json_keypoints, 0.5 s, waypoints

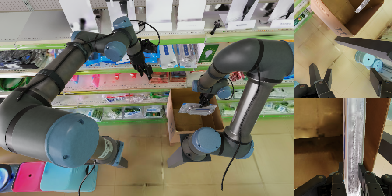R 334 -435 -130, -27 25 -93, -96 -6 27, 24. L 347 -23 255, -21 -30 -93, -65 -67 36, 61. Camera -154 -33 953, 46 1 -89, -2 -100 -2
{"right": {"points": [367.2, -464.5, -18.4, 355.3, -433.2, -135.8, 313.2, -435.9, -124.1]}, "left": {"points": [371.7, 13.0, 366.9, 320.6, -50.0, 269.7, 373.1, 4.0, 240.6]}}

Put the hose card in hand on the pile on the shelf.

{"right": {"points": [372.1, -463.8, -11.0, 343.9, -425.0, -121.4, 324.9, -426.5, -115.3]}, "left": {"points": [375.3, -13.8, 352.7, 317.5, -75.0, 258.1, 371.8, -24.4, 226.6]}}
